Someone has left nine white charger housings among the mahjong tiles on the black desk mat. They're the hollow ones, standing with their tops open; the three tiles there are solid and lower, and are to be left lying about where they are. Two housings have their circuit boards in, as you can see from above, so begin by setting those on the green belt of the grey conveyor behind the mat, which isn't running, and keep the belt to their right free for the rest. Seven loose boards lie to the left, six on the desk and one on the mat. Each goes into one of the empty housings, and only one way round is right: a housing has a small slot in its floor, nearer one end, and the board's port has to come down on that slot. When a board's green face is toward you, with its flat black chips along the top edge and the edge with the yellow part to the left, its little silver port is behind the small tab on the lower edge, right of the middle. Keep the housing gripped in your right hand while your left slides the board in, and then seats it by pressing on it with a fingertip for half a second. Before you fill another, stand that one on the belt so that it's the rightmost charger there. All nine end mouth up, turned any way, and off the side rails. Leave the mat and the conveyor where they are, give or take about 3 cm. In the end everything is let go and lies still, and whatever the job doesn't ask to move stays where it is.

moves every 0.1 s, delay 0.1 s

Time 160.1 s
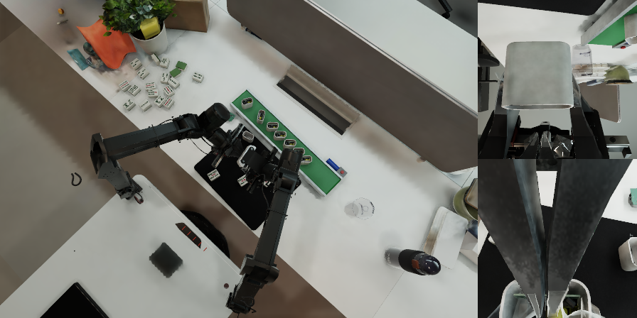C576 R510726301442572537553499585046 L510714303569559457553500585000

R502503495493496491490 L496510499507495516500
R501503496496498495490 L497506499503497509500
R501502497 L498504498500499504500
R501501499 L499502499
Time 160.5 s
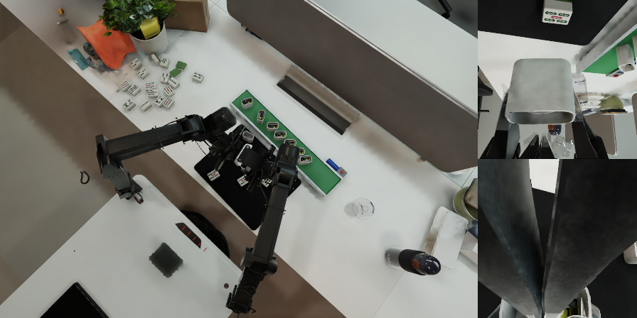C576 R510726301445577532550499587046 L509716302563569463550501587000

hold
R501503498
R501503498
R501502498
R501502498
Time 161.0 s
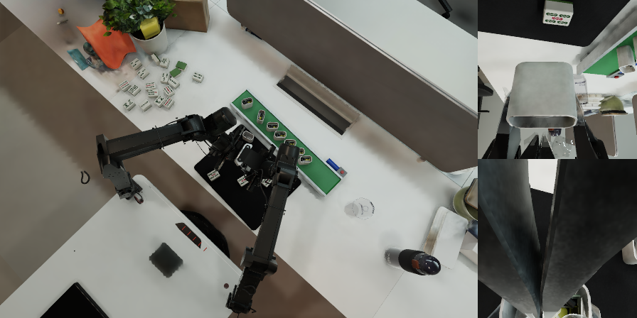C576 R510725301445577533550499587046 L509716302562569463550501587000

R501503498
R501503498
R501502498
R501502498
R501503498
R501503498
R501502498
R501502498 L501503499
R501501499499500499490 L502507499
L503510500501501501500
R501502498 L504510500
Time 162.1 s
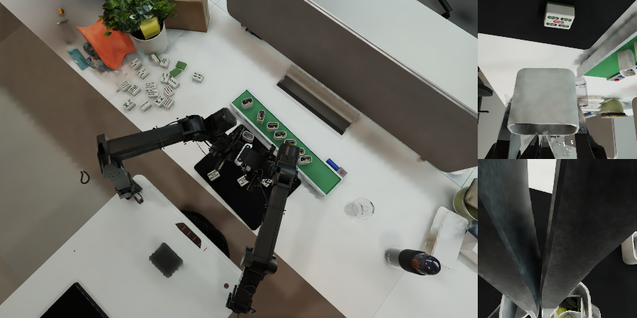C576 R510725301445577533550498587046 L510718302561570463549503587000

R498494499502499500490 L502514499500501503500
R496486500504499500490 L499517499500500504500
R495486501504499501490 L498515500501500504500
R494486501504499502490 L497512501501500504500
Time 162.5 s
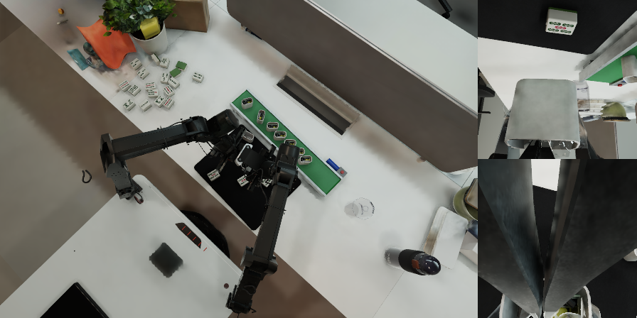C576 R510726301447578532550499586046 L510720302561570462550504586000

R493485501505499502490 L497512501501499504500
R493485501505498502490 L497512501501499504500
R493485502505498502490 L497511501501499504500
R493485502505498503490 L497511501501499504500
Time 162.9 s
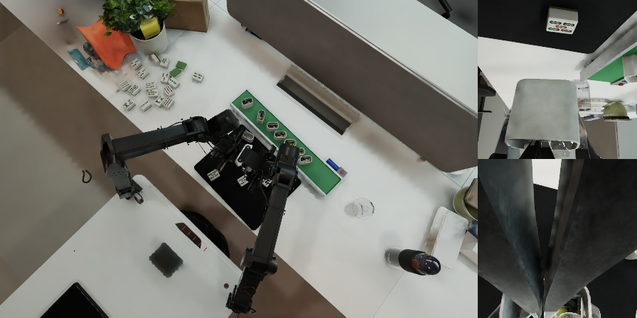C576 R511726301447579532550498586046 L511720301561569461551504586000

R493485502504498503490 L496512501501499504500
R492485502504498503490 L496512501501499504500
R494494501502499503490 L497504502502499502500
R496502501500499503490 L498496503503499500500
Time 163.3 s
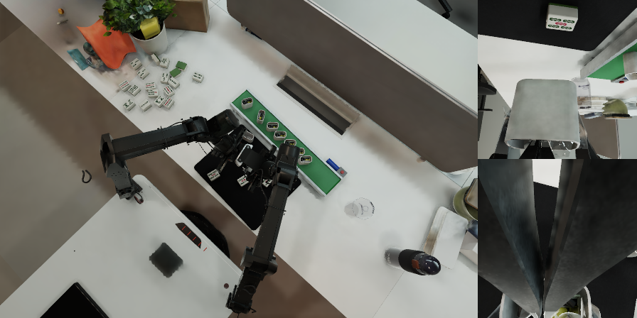C576 R511726301448579532550498586046 L511720301561569461551504586000

R496500501500499503490 L498497502
R496499500 L498498502
R497498499 L499498501
R498498499 L499498501
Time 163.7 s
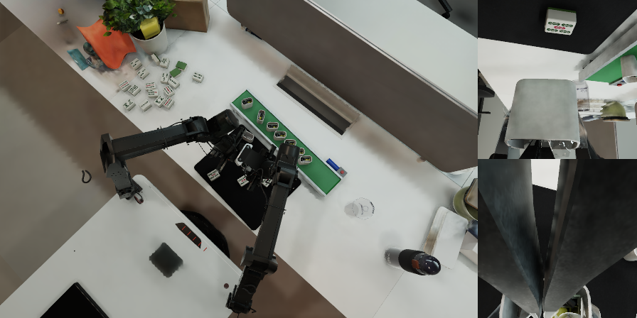C576 R510726301446578532550499587046 L510720302561570462550503586000

R498499499 L499498501
R498498499 L499498501
R498499499 L499498501
R498499498
R499500498
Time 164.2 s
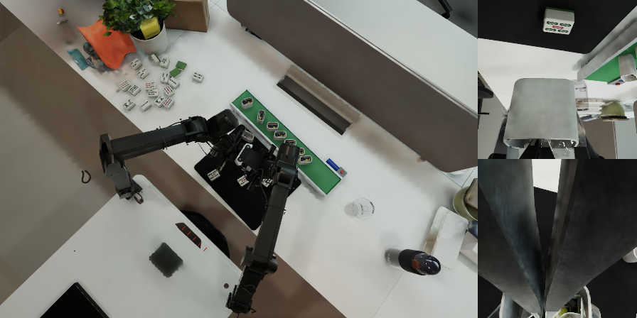C576 R510726301446578532550499587046 L510720302561570463550502587000

hold
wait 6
L495489501499501501500
L490479502
L481474510503505498514
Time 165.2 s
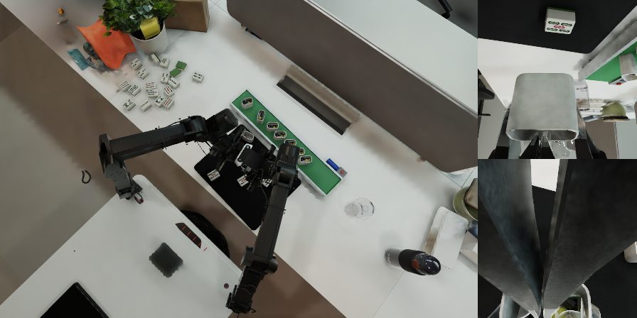C576 R510726301446578532550499587046 L509716302561570463550502586000

L474475517508509496506
L481492524523519493505
L491509525536528490500
R513500502501506499490 L497519525541535489509
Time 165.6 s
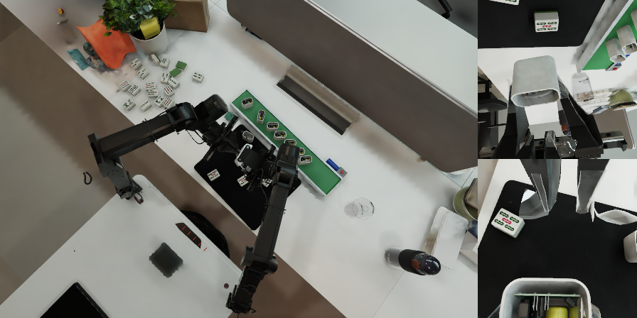C576 R510726301446578532550499587046 L502711310560573469566476571007

R525501503502512499490 L499521526542537490508
R547501505504521499490 L499520526541539491511
R563502506505528499490 L499518525541540492508
R573502507506533499490 L498518525540541494511
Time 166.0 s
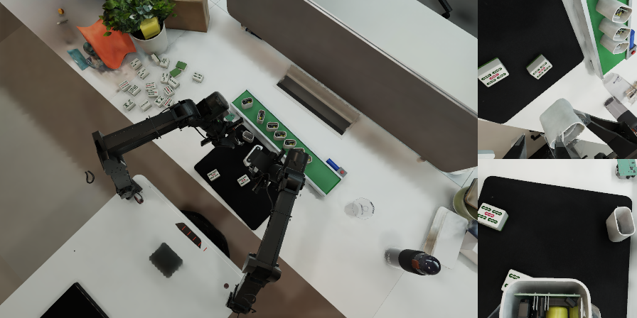C576 R523727301453576545567498574046 L500719319557580479582445513021

R575501508507534500490 L498517526540541495508
R575500508508534501490 L498518526539543497511
R575500508509534502490 L498518526539544498508
R574499507510533503490 L498519526538545500511
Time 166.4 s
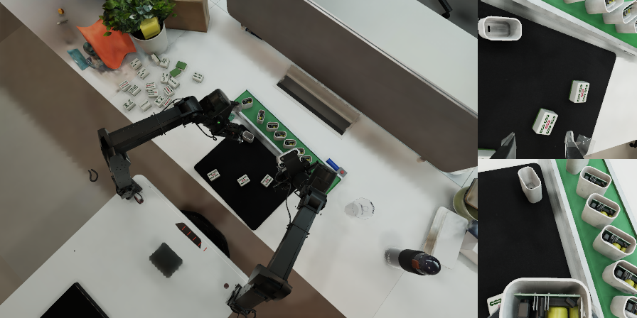C576 R550729302475570566592496540046 L499725328552585489568451445034

R574498507511532503490 L498518526537545501507
R565505506511528503490 L498518526536546503510
R556515506510524502490 L498517526536547504508
R537535506506516501490 L498517526534547506511
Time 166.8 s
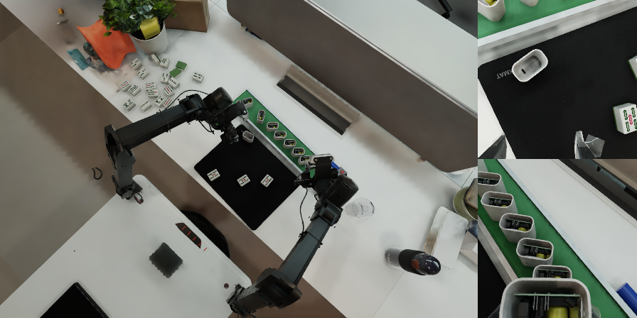C576 R573731303497561579600498505046 L497732337546589499522487403047

R521547506503509500490 L498518526533548507507
R510543505502504499490 L498518526532549509500
R507535505502502497490 L498517526531549510500
R507517504502501497490 L498517526529549512500
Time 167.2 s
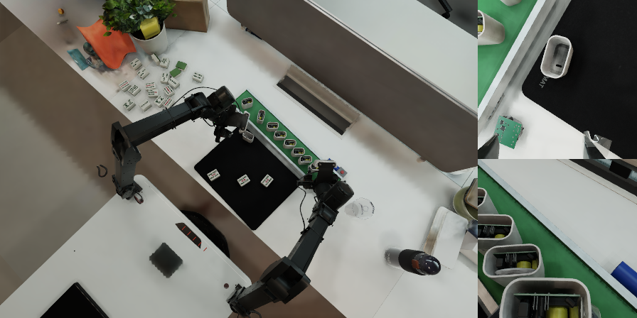C576 R576748303500560580600500500046 L496738346539592508462524411053

R506506503 L497517526528550513500
R505500502 L497518526526550515500
R505500502 L497518526525551516500
R504500502 L495518524523551518500
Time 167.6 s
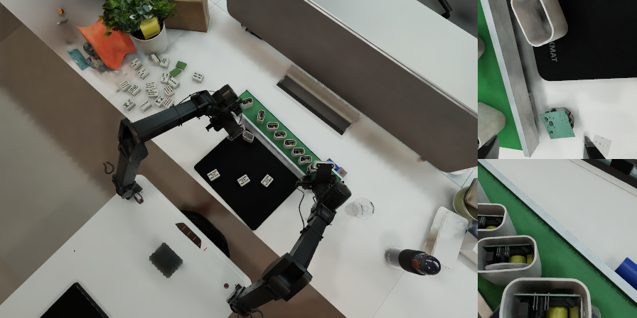C576 R576750304500560580600500500046 L495744355530594516414534462053

R504499503 L494518523522551520500
R505499503 L494518522519550520500
R505499502 L493519521517549521500
R505499502 L494515518512539518500
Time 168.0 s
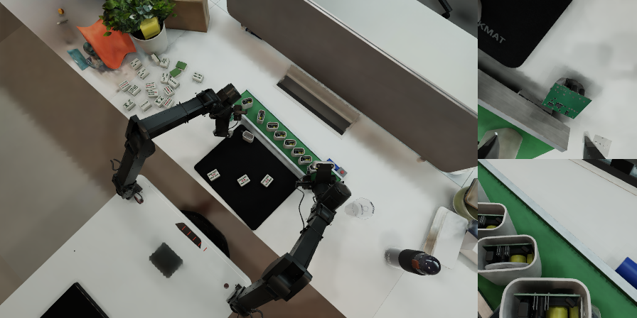C576 R576750304500560580600500500046 L494751363521595523405514529053

R505499502 L496511514509530514500
R504499503 L499506507505517507500
R504499503 L501503503501507502500
R504500502 L502502502
